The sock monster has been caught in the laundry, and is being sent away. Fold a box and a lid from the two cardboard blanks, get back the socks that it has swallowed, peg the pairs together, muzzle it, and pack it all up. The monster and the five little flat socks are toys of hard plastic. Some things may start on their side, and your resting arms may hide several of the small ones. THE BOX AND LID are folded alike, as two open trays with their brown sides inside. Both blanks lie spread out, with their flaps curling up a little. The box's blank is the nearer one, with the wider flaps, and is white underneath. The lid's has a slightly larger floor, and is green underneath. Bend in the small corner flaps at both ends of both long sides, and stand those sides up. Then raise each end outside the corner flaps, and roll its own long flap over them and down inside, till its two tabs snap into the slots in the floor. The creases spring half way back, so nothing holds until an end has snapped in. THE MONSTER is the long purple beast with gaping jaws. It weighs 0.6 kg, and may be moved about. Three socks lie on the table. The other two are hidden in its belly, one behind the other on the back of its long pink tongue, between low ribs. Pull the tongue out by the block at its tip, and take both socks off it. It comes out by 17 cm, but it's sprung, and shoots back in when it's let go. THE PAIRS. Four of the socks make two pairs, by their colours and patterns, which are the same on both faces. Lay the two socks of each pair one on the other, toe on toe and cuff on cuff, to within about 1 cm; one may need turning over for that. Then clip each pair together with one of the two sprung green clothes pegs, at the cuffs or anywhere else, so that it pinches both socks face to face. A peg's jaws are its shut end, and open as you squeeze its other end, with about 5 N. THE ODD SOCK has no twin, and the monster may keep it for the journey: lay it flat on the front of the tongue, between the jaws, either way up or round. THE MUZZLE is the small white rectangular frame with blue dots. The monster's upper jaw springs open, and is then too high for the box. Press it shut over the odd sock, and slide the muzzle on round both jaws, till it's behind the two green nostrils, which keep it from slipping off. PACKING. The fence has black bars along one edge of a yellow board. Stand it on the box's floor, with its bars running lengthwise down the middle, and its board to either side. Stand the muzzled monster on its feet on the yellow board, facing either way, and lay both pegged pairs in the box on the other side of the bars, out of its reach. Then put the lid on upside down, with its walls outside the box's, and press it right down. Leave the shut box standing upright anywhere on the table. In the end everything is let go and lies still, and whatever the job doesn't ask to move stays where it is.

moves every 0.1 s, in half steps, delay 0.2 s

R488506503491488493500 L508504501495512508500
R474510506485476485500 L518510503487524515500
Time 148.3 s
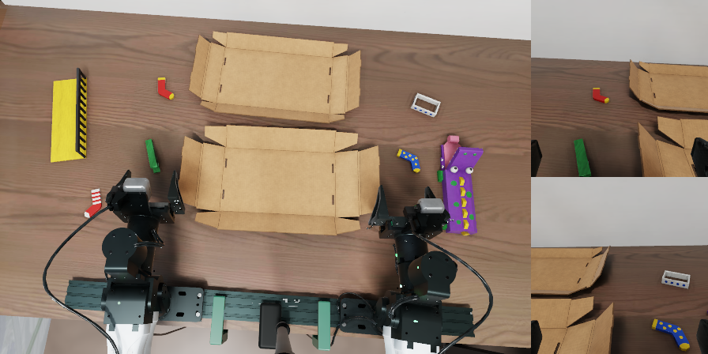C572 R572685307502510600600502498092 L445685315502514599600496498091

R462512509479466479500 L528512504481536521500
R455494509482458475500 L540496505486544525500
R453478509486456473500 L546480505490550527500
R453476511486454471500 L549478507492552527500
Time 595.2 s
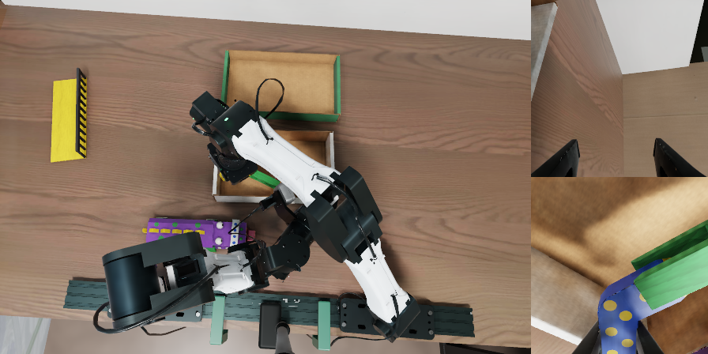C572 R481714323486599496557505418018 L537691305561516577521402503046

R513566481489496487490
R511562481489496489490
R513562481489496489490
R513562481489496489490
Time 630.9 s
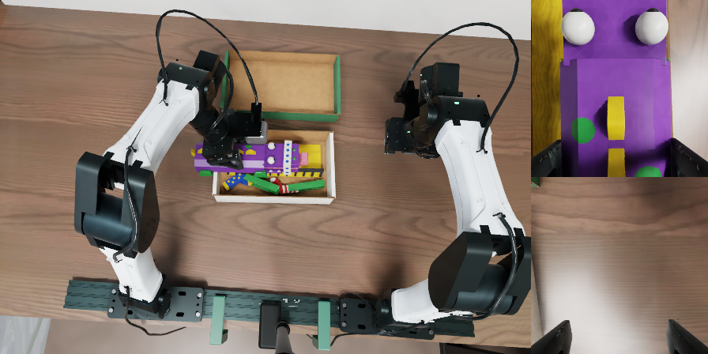C572 R574693334501597524600500496056 L490697329545587481497480402062

L563458540495496484490
L552462527497496484490
L547470519499496484490
L543474515499498486490
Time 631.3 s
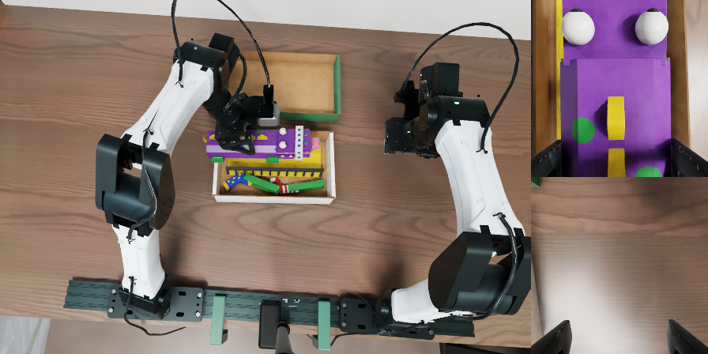C572 R574693334501597524600500496056 L496696336546586479498477403062

L545478517499498486490
L545478517499498486490
L543476515497498486490
L543474515499498486490
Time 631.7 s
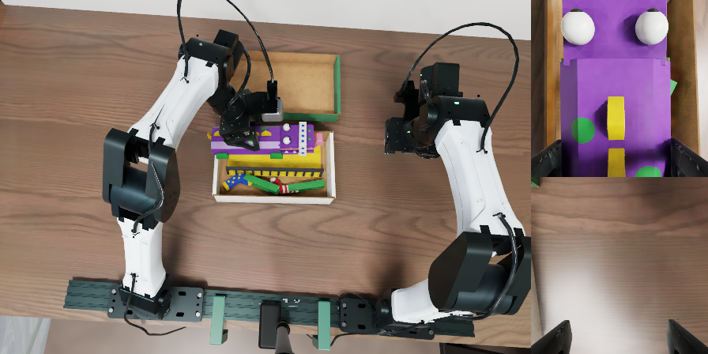C572 R574693334501597524600500496056 L498697338547586478499476403062

L543474513499498486490
L541472509499498486490
L539470507501498486490
L534466504501500486490
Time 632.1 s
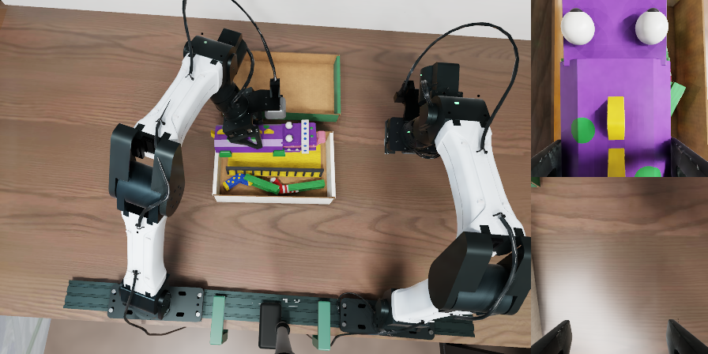C572 R574693334501597524600500496056 L499699340547585477499475403062

L534464504501500486490
L534464504501500486490
L534466504501500486490
L534466502501500486490
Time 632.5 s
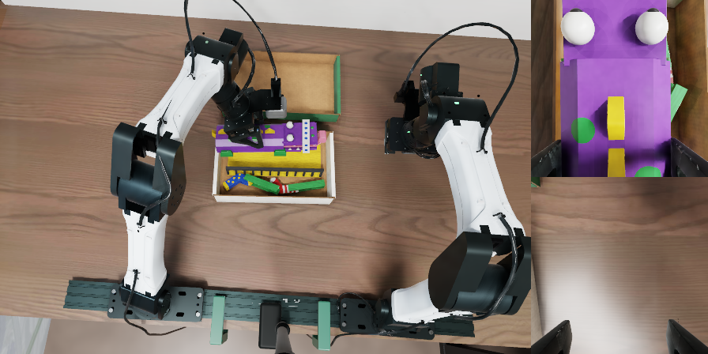C572 R574693334501597524600500496056 L500699341547585477499474403062

L532466502501500486490
L532466502501500486490
L532482502499500488490
L530498502499500488490
L528510502497500490490
L526518496495500492490
L521520491493500492490
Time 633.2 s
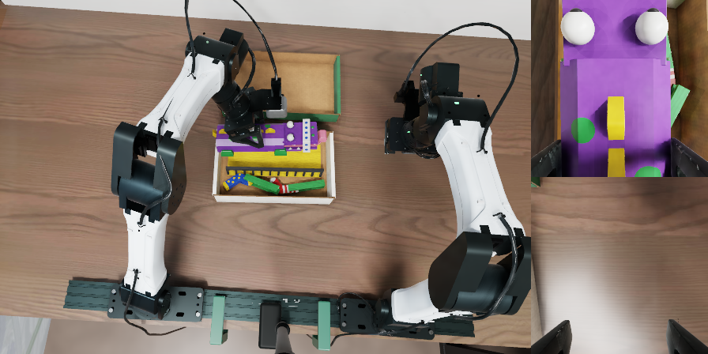C572 R574693334501597524600500496056 L500700341547585477499475403062

L520518493493500492490
L520512495495500492490
L518510499495500492490
L514502505497498492490
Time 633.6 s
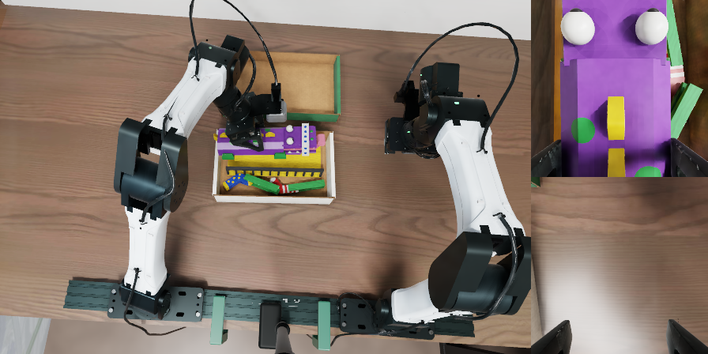C572 R574693334501597524600500496056 L500706341547585476499473404062

L513498509497498492490
L513496509504500494490
L515494509510500495490
L516496507520500497490
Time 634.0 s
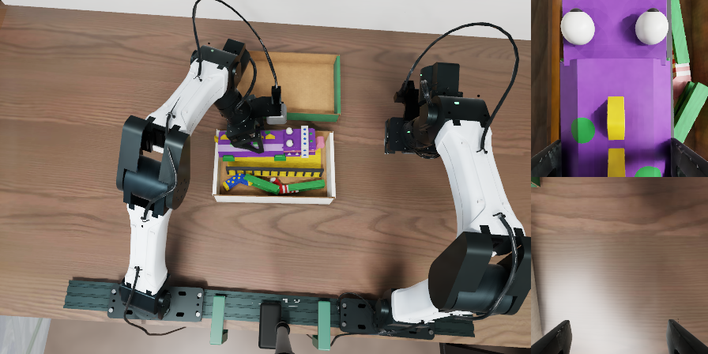C572 R574693334501597524600500496056 L500709341546585475499472404062

L514492497526500498490
L514478495532500502490
L512472497534500504490
L510476497530498504490
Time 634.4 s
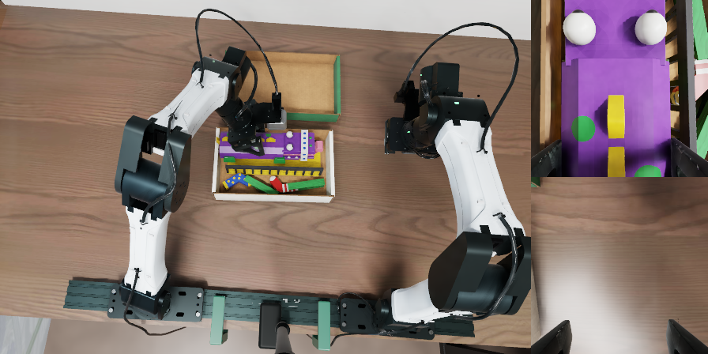C572 R574693334501597524600500496056 L501714342546587482498481402062

L510478497528498504490
L508486497518498503490
L508492497510496501490
L508494501508496499490
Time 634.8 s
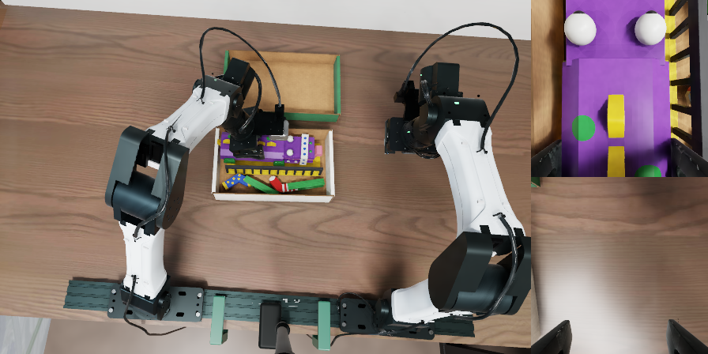C572 R574693334501597524600500496056 L501717341543590494497495400062

L508492503506496498490
L508494501
L506494502
L504498502
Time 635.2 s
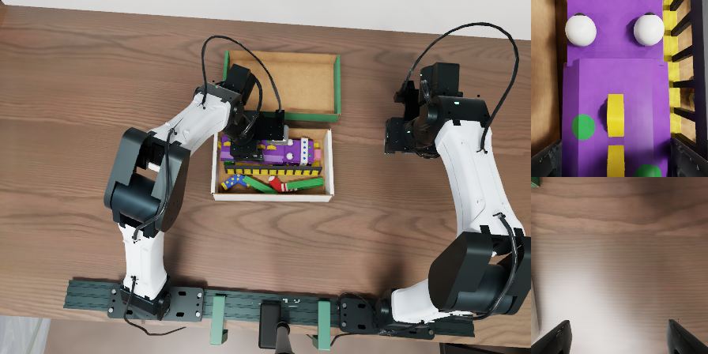C572 R574693334501597524600500496056 L501719340543590496497497400062

L502502502502496504490
L502506500500496504490
L500510500500496504490
L500510500500496506490
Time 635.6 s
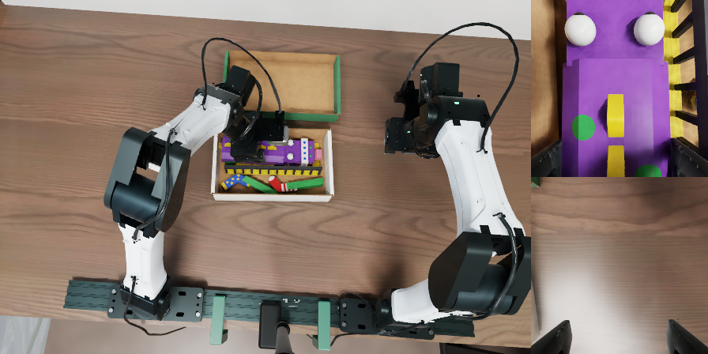C572 R574693334501597524600500496056 L501720340544590497497498400062

L500510500500496506490
L500508500500496506490
L500508500500496506490
L500508500500496506490
L500508500500496506490
L500508500500496506490
L500508500500496506490
L500508500500496504490
L500506500500498502490
L500504500500498502514
L500502500500500500505
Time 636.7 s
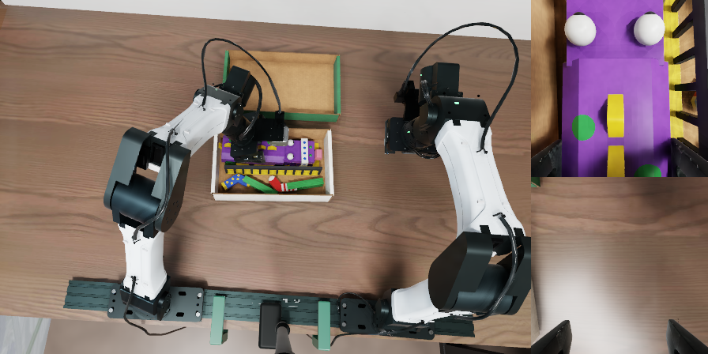C572 R574693334501597524600500496056 L501720340544590497497498400062

R486506525502500500500 L500496500
R469512550506500500500 L500490502
R457516573508500499500 L500484500
R460518559 L500482500
